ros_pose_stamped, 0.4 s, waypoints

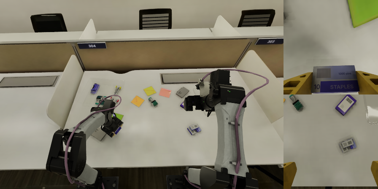R 280 -273 308, 45 1 -90, -1 -100 -2, 94. L 282 149 62, 11 -19 -98, 76 -61 21, 49. Camera -82 -7 858, 62 0 -78, -2 -100 -2
right_pose: {position: {x: 0.2795, y: -0.2731, z: 0.3082}, orientation: {x: -0.973, y: 0.006, z: -0.229, w: 0.007}}
right_gripper: {position: 0.0944}
left_pose: {position: {x: 0.2821, y: 0.1491, z: 0.0619}, orientation: {x: 0.898, y: 0.426, z: 0.011, w: 0.110}}
left_gripper: {position: 0.0494}

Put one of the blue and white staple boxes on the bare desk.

left_pose: {position: {x: 0.3064, y: 0.0660, z: 0.0731}, orientation: {x: 0.922, y: 0.293, z: 0.245, w: 0.067}}
left_gripper: {position: 0.0076}
